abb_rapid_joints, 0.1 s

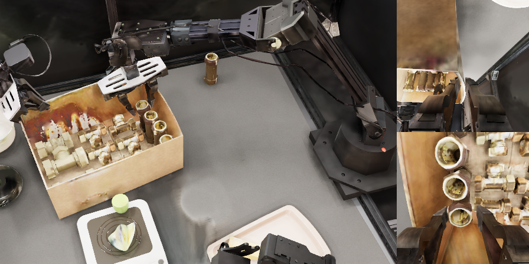R joints -25 38 -27 -5 84 56, 233 -15 84, 1 -10 -99, -17 98 -10, 37. L joints 61 -6 43 122 -36 -86, 271 194 122, 14 -67 -73, 98 19 0, 6. Camera -609 108 1022, 61 -19 -77, -29 -96 0
T_ROB_R: MoveAbsJ [-25.1,37.7,-27.2,-5.1,84.3,55.9], vmax, fine, tool0;
T_ROB_R: g_MoveTo 37.0;
T_ROB_L: MoveAbsJ [60.8,-6.3,42.6,122.1,-36.2,-85.7], vmax, fine, tool0;
T_ROB_L: g_MoveTo 5.5;

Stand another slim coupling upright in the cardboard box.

T_ROB_R: MoveAbsJ [-24.8,38.0,-29.5,-5.1,86.5,55.9], vmax, fine, tool0;
T_ROB_R: g_MoveTo 45.0;
T_ROB_L: MoveAbsJ [60.9,-5.8,42.6,123.5,-36.3,-85.7], vmax, fine, tool0;
T_ROB_L: g_MoveTo 0.0;
